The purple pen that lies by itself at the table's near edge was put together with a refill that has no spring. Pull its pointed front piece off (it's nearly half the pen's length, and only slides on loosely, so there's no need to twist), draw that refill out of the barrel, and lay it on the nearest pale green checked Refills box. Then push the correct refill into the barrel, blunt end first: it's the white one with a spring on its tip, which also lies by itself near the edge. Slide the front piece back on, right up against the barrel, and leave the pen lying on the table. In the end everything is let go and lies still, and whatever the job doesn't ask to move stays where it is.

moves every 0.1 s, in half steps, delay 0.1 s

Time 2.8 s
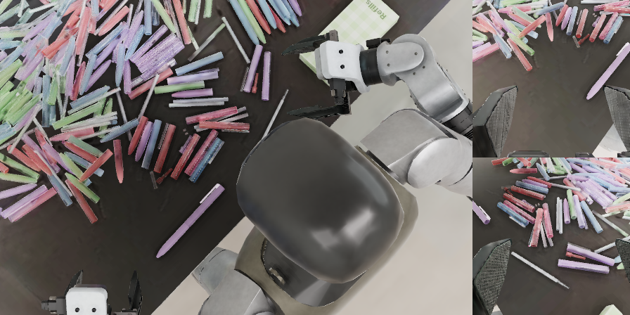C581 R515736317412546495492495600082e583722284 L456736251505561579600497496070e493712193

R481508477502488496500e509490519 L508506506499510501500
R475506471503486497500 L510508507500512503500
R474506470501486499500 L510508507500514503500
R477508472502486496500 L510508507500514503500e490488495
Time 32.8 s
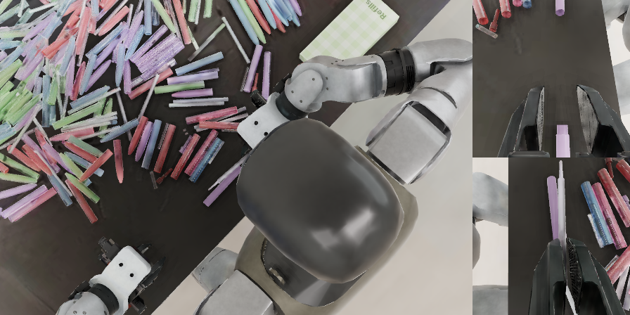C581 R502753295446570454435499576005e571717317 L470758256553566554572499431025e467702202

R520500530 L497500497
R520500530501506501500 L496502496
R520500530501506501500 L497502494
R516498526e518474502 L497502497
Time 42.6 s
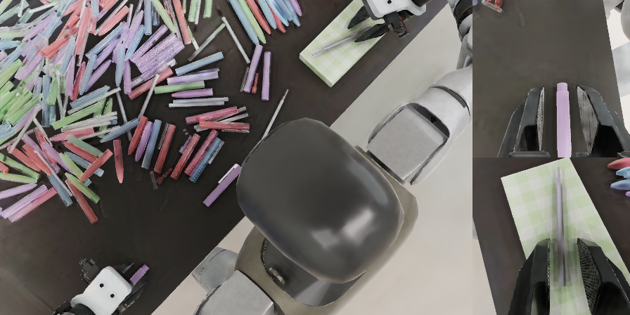C581 R545758345434569470458499591021e577707318 L463759250553566554572499431025e467704202

R511502506
R511502506
R511502506
R511502506
R511502506
R511502506
R511502506
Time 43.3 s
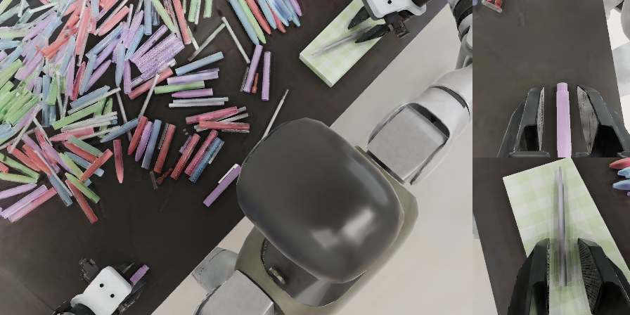C581 R545758345434569470458499591021e577707318 L463759250553566554572499431025e467704202

R508500506
R506502503
R504502502
R504500502
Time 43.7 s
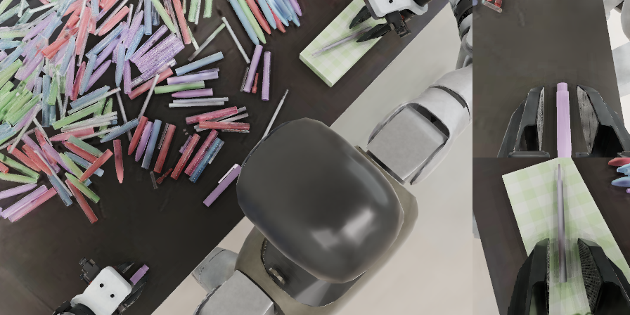C581 R545758345434569471459500591021e577707318 L463759250553566554572499431025e467704202

R506500500
R504500502
R504500502
R504500502
R504500502
R504500502
R504500502
R504500502
R504500502
R504500502
R504502502
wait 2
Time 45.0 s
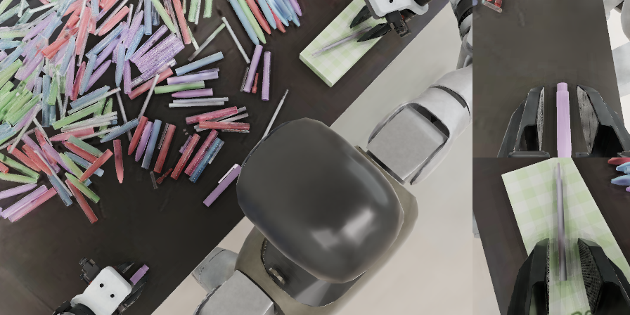C581 R546758345434570471460500591021e577706318 L463759250553566554572499431025e467704202

hold
hold
R497480494
R492458488
R477458481503482503505
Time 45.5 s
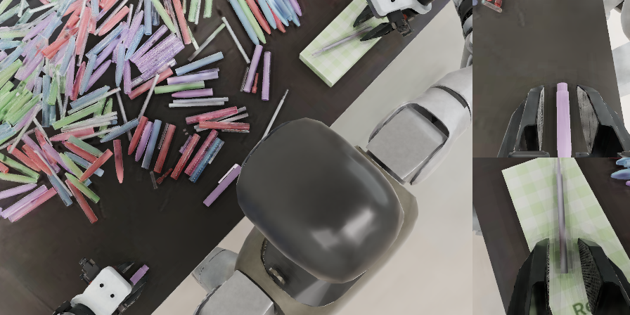C581 R549757344438573471461503592021e578704318 L463759250553566554572499431025e467704202

R458468485507468507505
R462486481507458504508
R474496472507452499506
R477498472507452499505
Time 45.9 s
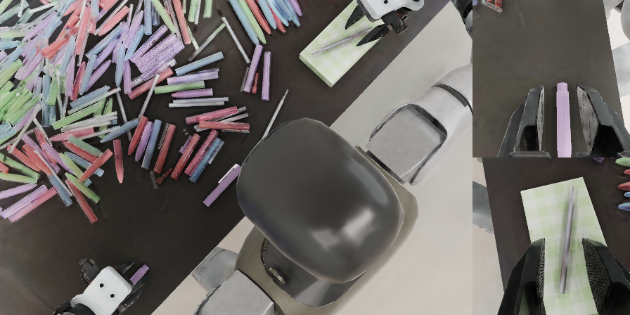C581 R542753342443573461442498582031e578701319 L463759250553566554572499431025e467704202

R477500470507452499500
R477500470507452499500
R475500471508450500500e480494519
R477500472508450500500e477492519
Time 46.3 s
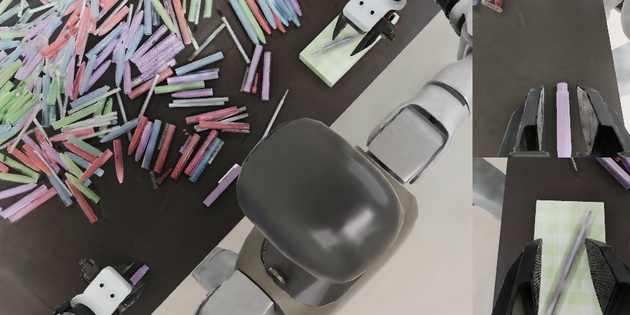C581 R537753337457575450422496562033e575702322 L463759250553566554572499431025e467704202

R480500470509452497500
R480502470508452500500
R478498474510452502500
R478498477511452503500
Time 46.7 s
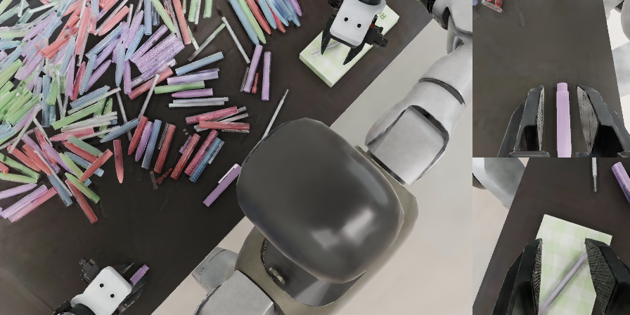C581 R533753333473579445408495538033e571701325 L463759250553566554572499431025e467704202

R477498475510450502500
R477498475510450505500e473494518
R477498478510450505500e471490519
R482500475510452505500
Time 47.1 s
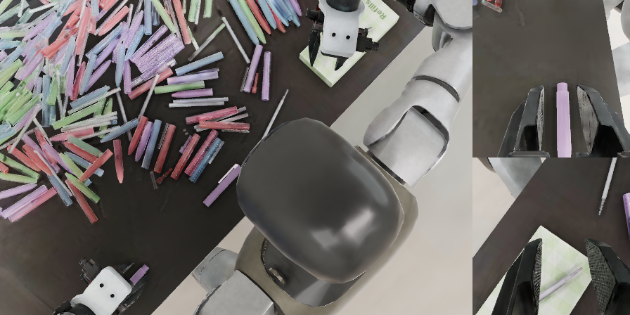C581 R530753329488582444401493510033e567702327 L463759250553566554572499431025e467704202

R481500474508452503500
R478498474508450506500
R477496478510450507500
R478498480511450509500e468494513
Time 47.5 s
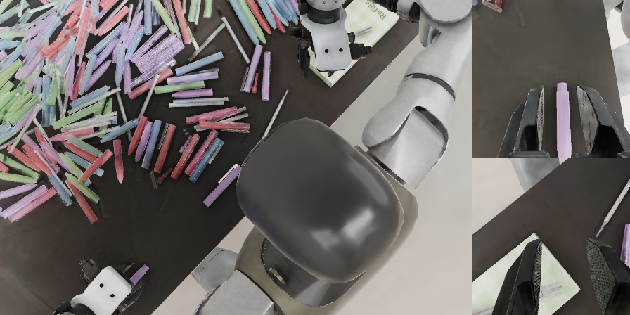C581 R527753324502585447402492483033e562702329 L463759250553566554572499431025e467704202

R478496482511450509500e468490513
R479498478508450509500
R481500477507452507500
R478498480508450509500
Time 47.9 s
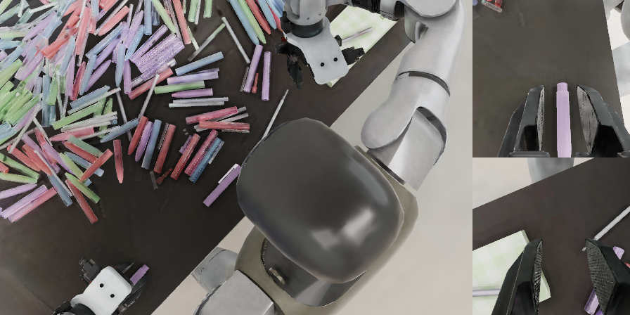C581 R524753321514588454411491456033e557702331 L463759250553566554572499431025e467704202

R476496484510450510500
R479496484508448512500
R481496482507448510500
R481496482505448509500
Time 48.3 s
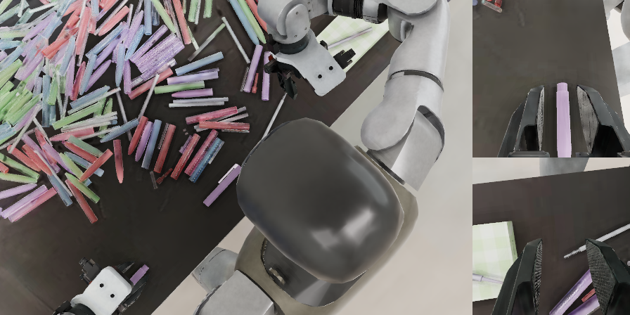C581 R521753318522590463427490433033e552702332 L463759250553566554572499431025e467704202

R478496482503448506500
R481496482503450506500
R482496484501450504500
R483498485501450504500
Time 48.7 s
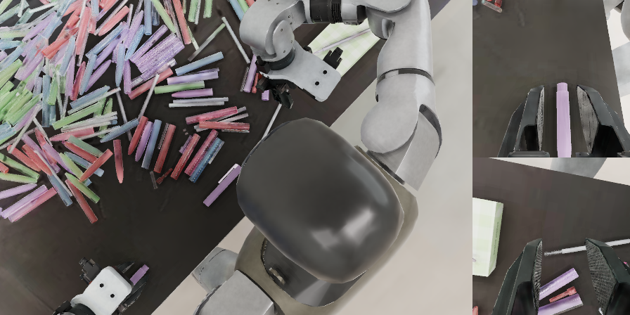C581 R518753315529591472449490415033e545701333 L463759250553566554572499431025e467704202

R482496484503448506500
R483498488503450506500
R482496487503448506500
R482496487501448504500
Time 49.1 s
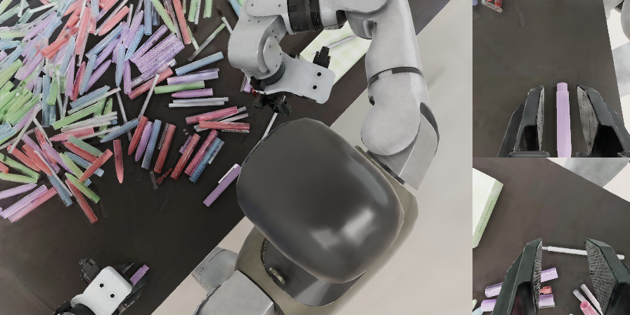C581 R516754312534592482475491404033e538701332 L463759250553566554572499431025e467704202

R483496488503448506500
R483494488503448506500
R482494490503448506500e456480492
R482494490501448504500
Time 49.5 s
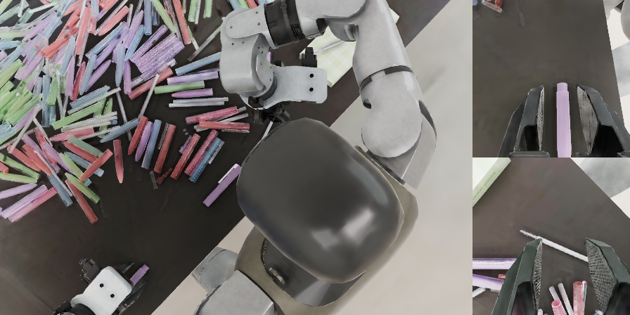C581 R515753309536593494503492400033e531700331 L463759250553566554572499431025e467704202

R486496491501448504500
R488496490501448504500
R486494491503448506500
R485494492503446506500
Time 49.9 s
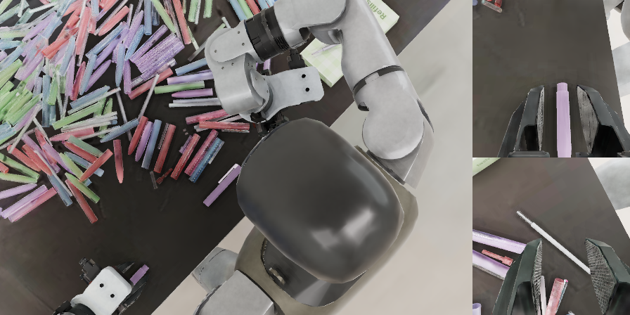C581 R514754308536593503527492404033e525699329 L463759250553566554572499431025e467704202

R485494492503448506500e464480485
R483494494503448506500e465478483
R486496497503446506500
R489498494501446504500
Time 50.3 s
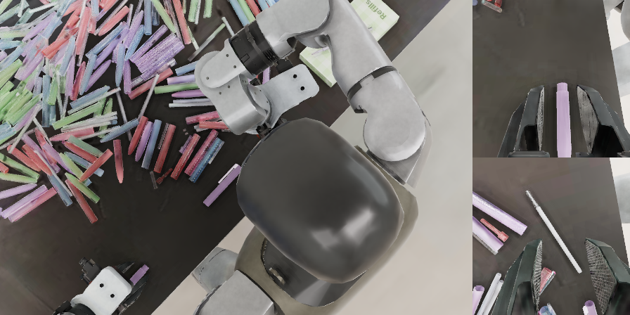C581 R513754306531594514556494418033e519696326 L463759250553566554572499431025e467704202

R487494495504446504500
R486494500505446506500
R490496498503448503500
R490496501504448504500
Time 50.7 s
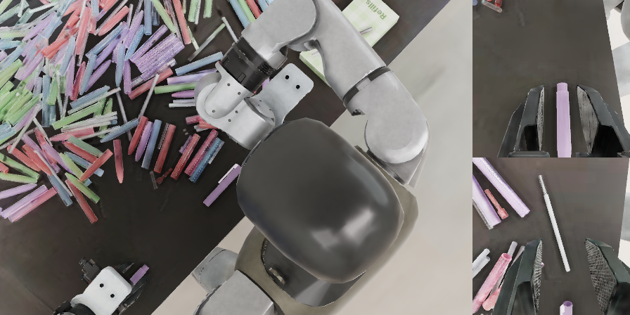C581 R512753305524594523577496437033e515693324 L463759250553566554572499431025e467704202

R490496501504446504500
R494496500503462503500
R493496501503478503500
R494496500503492500500
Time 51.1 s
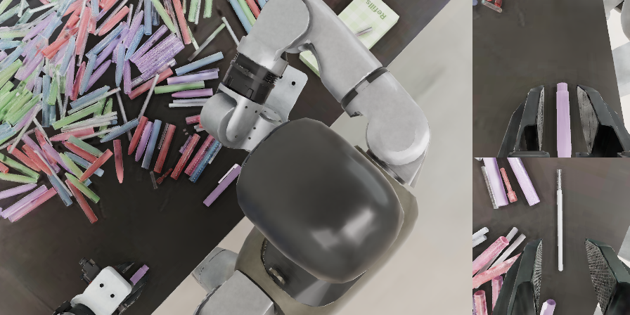C581 R512754305518595527589497454033e513691322 L463759250553566554572499431025e467704202

R493496501503494503500
R493494501503494503500
R493494501503494503500
R494494500501494501500
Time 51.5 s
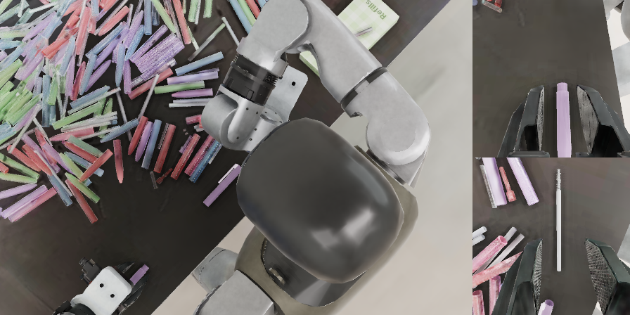C581 R512754305518594528589497454033e513691322 L463759250553566554572499431025e467704202

R494494500501494501500
R494494500501494501500
R494494500501494501500
R494494500501494501500
R494494500501494501500
R494494500501494501500
R494494500501494501500
R494496500
R497498500
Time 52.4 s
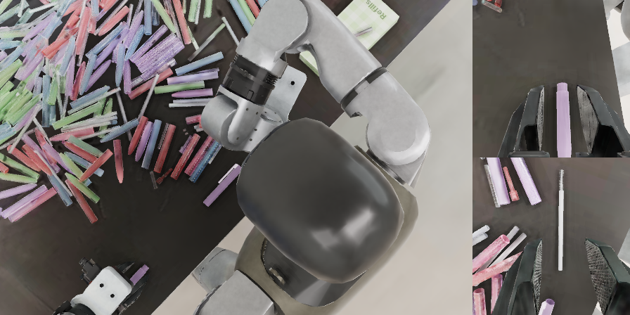C581 R512753305517594528589498455033e513690322 L463759250553566554572499431025e467704202

hold
hold
R495522486501500501494
R491546473501500501494
R492542477501504501492
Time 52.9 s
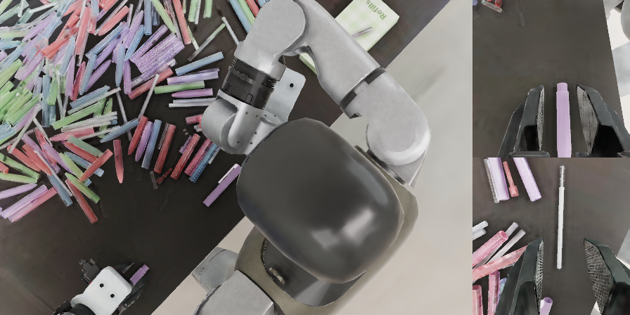C581 R512756302516594528591497458028e511691320 L463759250553566554572499431025e467704202

R496530493501504501494e485504484
R497524497e489496488
R497530497
R501532499
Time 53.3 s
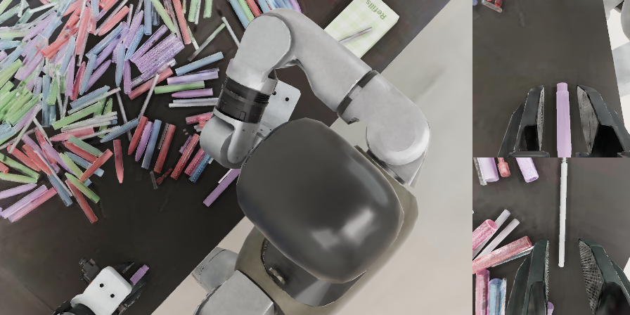C581 R511761301516594529590498457022e509693318 L463759250553566554572499431025e467704202

R501522501
R499510501e495498494
R500508500e495494494
R500508500
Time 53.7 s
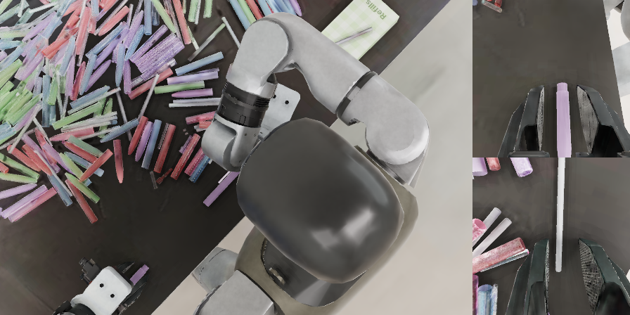C581 R511763301517594529590497456022e508695317 L463759250553566554572499431025e467704202

R500508500500502500494
R501506501501502501494
R503506500500502500489
R504506499499502499491
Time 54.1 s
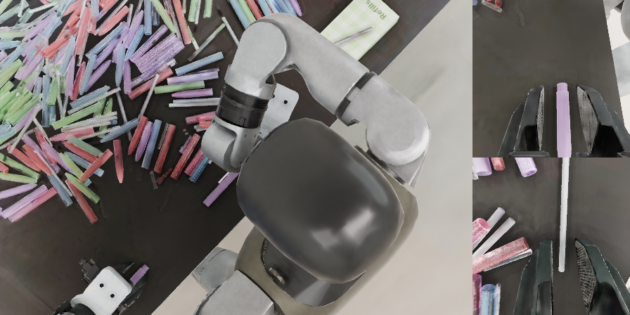C581 R510763301515594530590499457012e508694316 L463759250553566554572499431025e467704202

R506508497499502499493
R510508496497504497495
R511508495499504496495
R513508496499504496500
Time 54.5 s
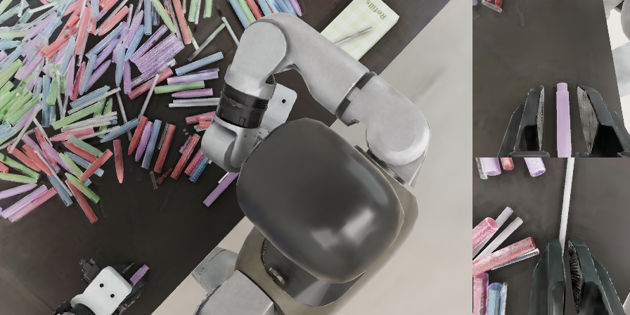C581 R509763302513594530591501458005e508694316 L463759250553566554572499431025e467704202

R513506496497504494500
R511506495496504496504
R511476495496504496500
R511444495497504497500
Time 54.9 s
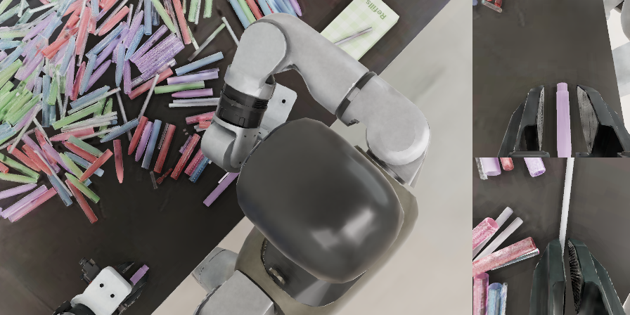C581 R510763302515594530590500457005e508692316 L463759250553566554572499431025e467704202

R509450495
R509478492
R507498493
hold
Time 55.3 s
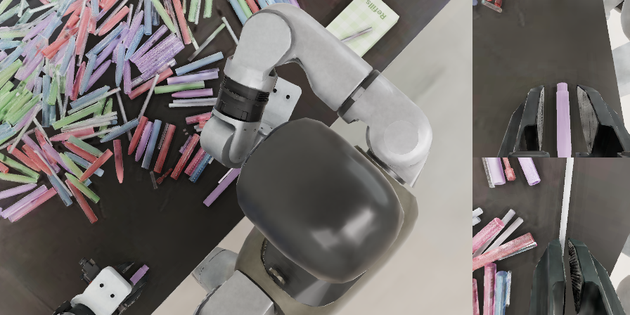C581 R510756301516594529590499456005e508687317 L463759250553566554572499431025e467704202

hold
hold
hold
R500500500500518500500
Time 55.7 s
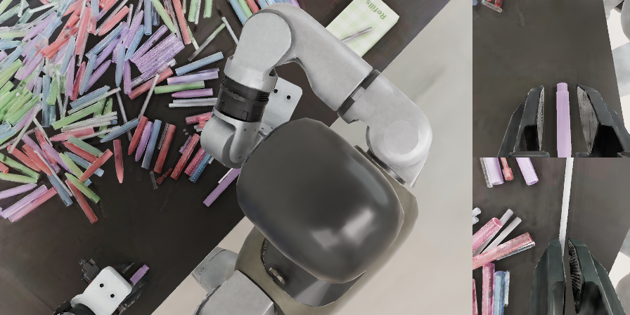C581 R511756301516594529590498456005e508687317 L463759250553566554572499431025e467704202

R500500500500534500500
R500500500501544499500
R500502500501546499500
R499502499500548500500
